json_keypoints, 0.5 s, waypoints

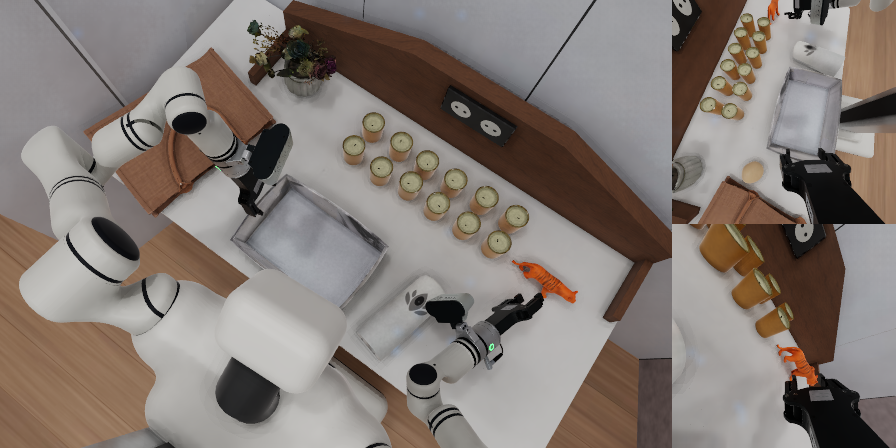R 413 -298 67, 87 -32 -39, 22 -45 86, 45. L 252 252 162, 6 -21 -98, -97 -26 0, 61. Camera 76 -66 1118, 22 17 -96, 59 -81 -1
{"right": {"points": [309.6, -259.9, 113.1, 406.3, -283.2, 38.5, 420.6, -312.7, 94.5]}, "left": {"points": [245.2, 276.8, 279.1, 212.9, 241.5, 161.9, 291.1, 262.4, 162.0]}}

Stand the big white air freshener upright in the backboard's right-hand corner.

{"right": {"points": [306.7, -237.3, 123.9, 396.2, -266.8, 42.6, 399.4, -312.8, 89.5]}, "left": {"points": [247.3, 244.4, 275.8, 243.1, 211.7, 159.6, 266.8, 223.3, 158.5]}}
